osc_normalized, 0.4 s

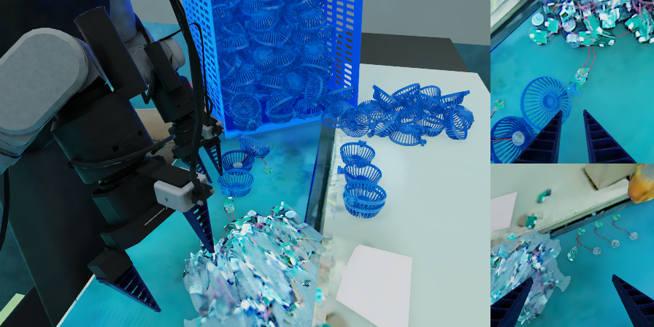R 366 -297 198, 52 -13 -85, -35 -94 -7, 103. L 278 106 58, 50 -15 -85, -57 -80 -19, 30. Camera 523 -622 599, -19 81 -55, 97 23 0

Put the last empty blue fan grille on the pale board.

[0.000, 0.000, 0.000, 0.000, 0.000, 0.000, -1.00, 0.079, -0.017, -0.144, -0.005, 0.007, -0.050, 0.41]
